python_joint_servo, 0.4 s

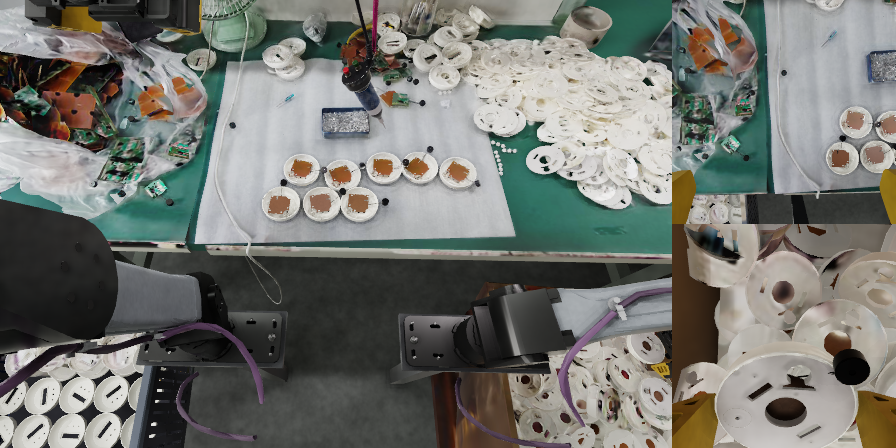R joints -85 152 92 -32 2 -4, 30 -603 35, -4 4 -100, -98 -17 4, 65. L joints 12 77 97 -82 7 11, 279 228 523, 48 -2 -88, -2 -100 1, 93. Camera -85 9 768, 45 1 -89, 2 -100 0
right.servo_j([-1.479, 2.658, 1.598, -0.557, 0.042, -0.078])
right.gripper.move(0.065)
left.servo_j([0.202, 1.345, 1.695, -1.436, 0.118, 0.195])
left.gripper.move(0.093)

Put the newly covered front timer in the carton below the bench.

right.servo_j([-1.484, 2.689, 1.583, -0.484, 0.006, -0.093])
right.gripper.move(0.051)
